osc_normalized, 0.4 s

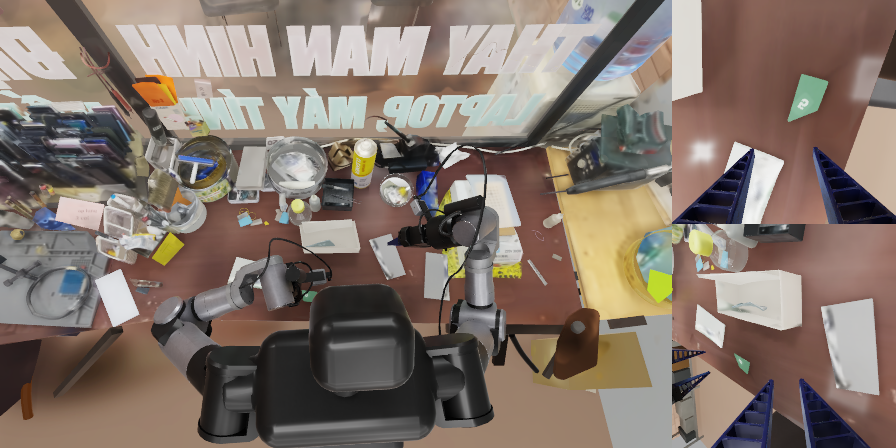R 341 -178 175, 16 61 -78, 9 -79 -60, 25. L 243 125 97, 11 -13 -99, -99 -12 -9, 54. Camera 58 11 1262, 31 -2 -95, -6 -100 0

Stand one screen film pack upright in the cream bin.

[-0.113, 0.048, -0.031, 0.176, 0.231, 0.063, 0.53, -0.128, -0.248, -0.240, 0.189, 0.126, -0.382, -0.03]
